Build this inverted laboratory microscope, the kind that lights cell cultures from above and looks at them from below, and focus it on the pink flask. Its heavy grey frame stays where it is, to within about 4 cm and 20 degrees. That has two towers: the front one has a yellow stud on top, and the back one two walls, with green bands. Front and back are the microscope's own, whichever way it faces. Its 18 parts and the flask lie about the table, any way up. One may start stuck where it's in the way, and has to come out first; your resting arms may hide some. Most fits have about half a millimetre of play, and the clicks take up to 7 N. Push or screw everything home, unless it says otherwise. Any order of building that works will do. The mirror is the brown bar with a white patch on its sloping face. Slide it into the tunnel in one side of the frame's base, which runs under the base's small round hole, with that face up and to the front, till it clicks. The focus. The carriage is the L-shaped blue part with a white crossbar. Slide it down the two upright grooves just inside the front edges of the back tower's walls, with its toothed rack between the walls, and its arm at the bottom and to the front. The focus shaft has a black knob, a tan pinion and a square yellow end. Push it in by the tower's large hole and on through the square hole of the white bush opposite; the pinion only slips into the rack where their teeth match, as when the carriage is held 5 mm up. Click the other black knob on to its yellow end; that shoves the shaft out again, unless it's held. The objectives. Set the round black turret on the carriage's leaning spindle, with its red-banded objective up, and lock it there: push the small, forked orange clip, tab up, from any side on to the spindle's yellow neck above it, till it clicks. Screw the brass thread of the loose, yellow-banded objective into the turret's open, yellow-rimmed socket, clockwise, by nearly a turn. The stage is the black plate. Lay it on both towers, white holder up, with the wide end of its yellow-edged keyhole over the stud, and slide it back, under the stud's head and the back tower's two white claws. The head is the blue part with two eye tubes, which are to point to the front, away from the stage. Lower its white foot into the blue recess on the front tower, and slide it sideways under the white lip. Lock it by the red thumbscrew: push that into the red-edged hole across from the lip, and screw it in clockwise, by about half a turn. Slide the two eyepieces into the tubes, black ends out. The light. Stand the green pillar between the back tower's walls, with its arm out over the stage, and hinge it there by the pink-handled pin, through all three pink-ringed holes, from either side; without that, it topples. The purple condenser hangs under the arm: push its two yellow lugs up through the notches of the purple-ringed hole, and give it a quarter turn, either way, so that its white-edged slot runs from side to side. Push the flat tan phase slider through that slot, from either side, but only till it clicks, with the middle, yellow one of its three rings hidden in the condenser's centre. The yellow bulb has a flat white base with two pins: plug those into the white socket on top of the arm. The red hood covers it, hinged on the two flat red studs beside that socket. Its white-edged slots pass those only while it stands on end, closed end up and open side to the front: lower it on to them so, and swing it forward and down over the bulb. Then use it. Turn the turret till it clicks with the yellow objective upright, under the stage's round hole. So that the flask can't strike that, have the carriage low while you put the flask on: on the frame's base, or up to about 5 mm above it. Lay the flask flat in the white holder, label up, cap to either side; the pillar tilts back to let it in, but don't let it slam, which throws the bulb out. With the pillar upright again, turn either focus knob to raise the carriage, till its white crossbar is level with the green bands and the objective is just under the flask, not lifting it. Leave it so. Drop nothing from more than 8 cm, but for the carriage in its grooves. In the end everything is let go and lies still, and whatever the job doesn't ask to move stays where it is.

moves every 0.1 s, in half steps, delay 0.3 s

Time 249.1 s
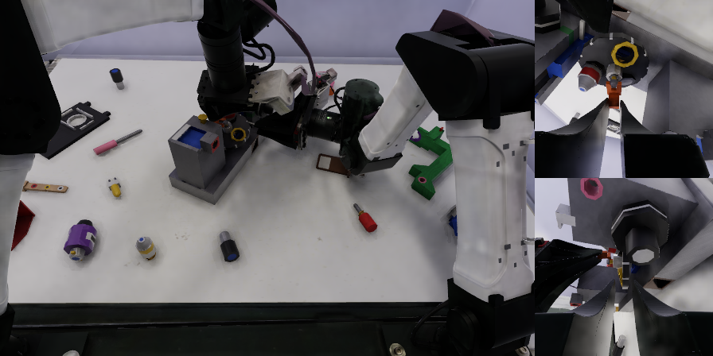C549 R500603371407503536512596524021 L482597367505597524489525404013

L537506501501506487490
L537506501501506487490
L523506501500504489490
L512506503499504491490
L509506504499504491490
L501506503499504491490
L496506505501502494490
L489506504501502494490
L485504504
L482502505
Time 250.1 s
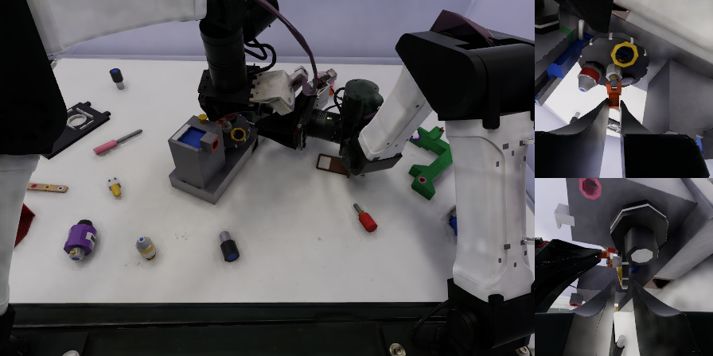C549 R500603371407503536512596524021 L482597367504597524489524404013

L477498503
L477498503
L478500501
L480502502
L481506503
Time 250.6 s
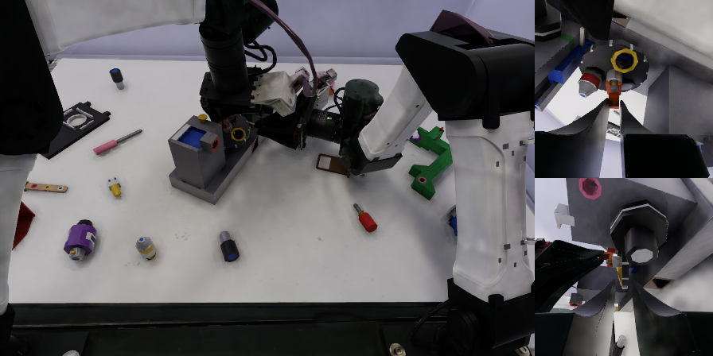C549 R500603371407503536512596524021 L483598367507597524488525404013

L484508502
L484506502
L484508502
L484508502
L484508502
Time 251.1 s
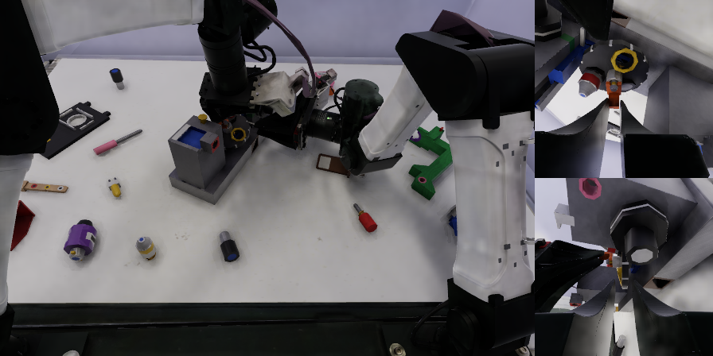C549 R500603371407503536512596524021 L483598367508597525488525404013

L484506502
L484508502
L484506502
L486506503
L486506503496498505490
L486506503498498506490
L487506501498498506490
L487506501498498506490
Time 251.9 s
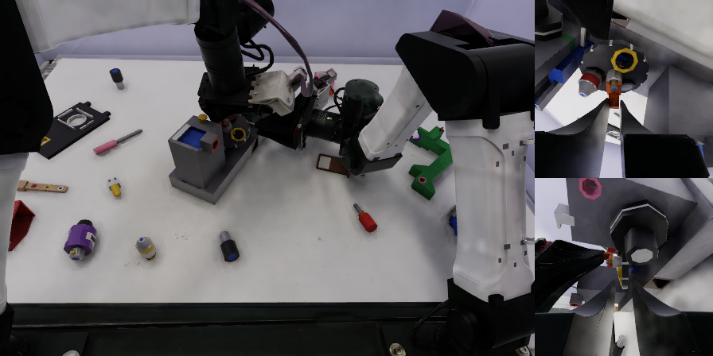C549 R500603371407503536512596524021 L483598367510596524488525404013

L493500501
L499494502500498504490
L506492501501500503490
L511492500
L513492499502500501490
L513492499
L513492501
L511492500
L510492502
L510492502
L510492502
L510492502
L510492502
L510492502
L508492501
L507492503
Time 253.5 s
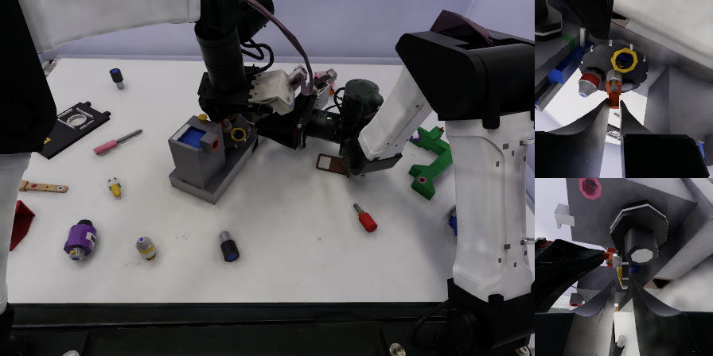C549 R500603371407503536512596524021 L483598367510597523488524404013

L507494503
L507494503
L507494503
L507494503
L507494503
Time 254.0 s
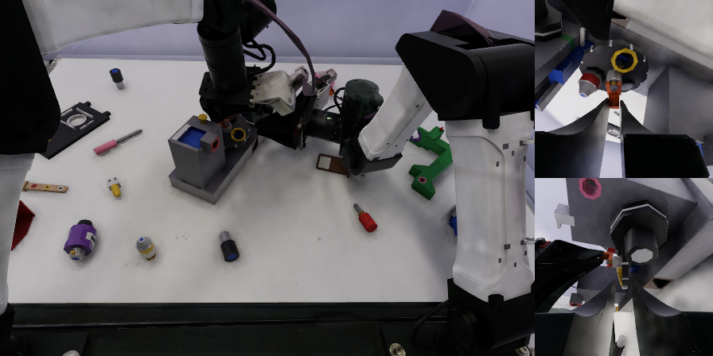C549 R500603371407503536512596524021 L483597367508597524488525404013

L507494503
L507494503
L506494502
L509498499500502496490
L512502497
L515504496498504495490
L518506493496504494490
L517510490493504495490
L511512490493504497490
L511512490493504495490
L510512491493502495490
L511512490493502495490
L511512490493504495490
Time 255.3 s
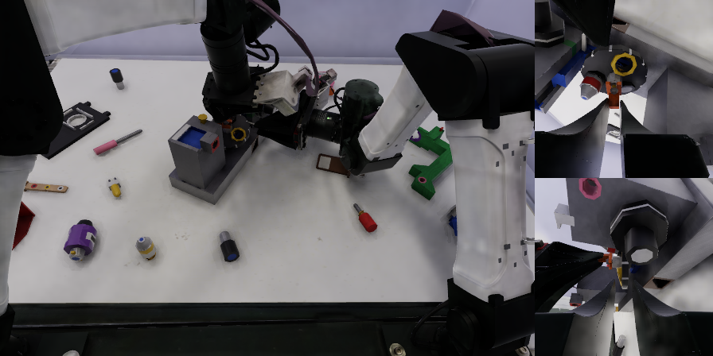C549 R500603371407503536512596524021 L485597367509597524487525404013

L511512490493504495490
L510512491493504495490
L510512491493502495490
L510510491495502496490
L491514492492500503514
L471518492492496509513
L472518490492496509512
L457518494493494517500
L450506496495492517500
L450496496497492518500
L452486495499494517500
